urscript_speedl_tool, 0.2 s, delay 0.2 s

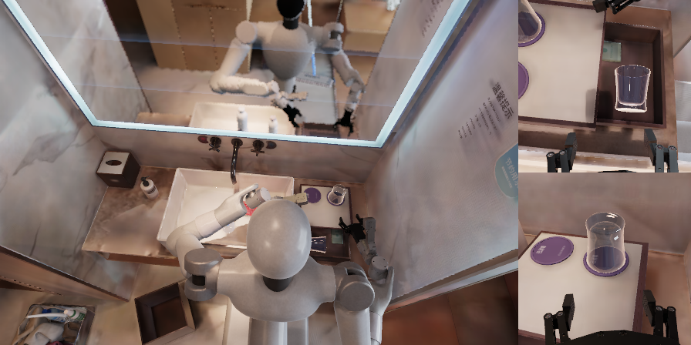R 416 1209 517, -18 31 93, 98 0 19, 71. L 173 1182 502, 67 74 -2, 5 -7 -100, 71. Camera 1387, 1 85 53, 100 -1 0

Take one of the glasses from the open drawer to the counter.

speedl(in_tool([0.000, 0.000, 0.000, 0.00, 0.00, 0.00]), a=5) # right
rq_move(0) # right
speedl(in_tool([-0.035, 0.087, 0.192, -0.13, -0.73, 0.17]), a=5) # left
rq_move(0) # left
